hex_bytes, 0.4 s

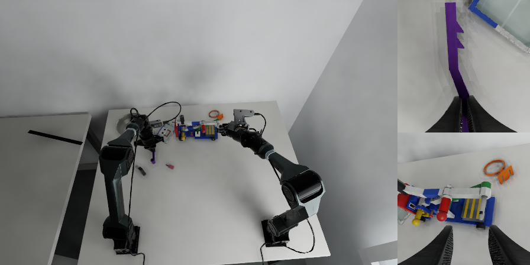R 115 839 602, -37 65 67, 93 31 21, 36. L -238 996 585, 9 100 0, 99 -8 15, 8. Camera 1029, 0 82 57, 100 1 0

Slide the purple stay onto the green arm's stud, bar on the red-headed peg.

8538E45A4722A6636C9B961FD1F73D4696F04C5FFF
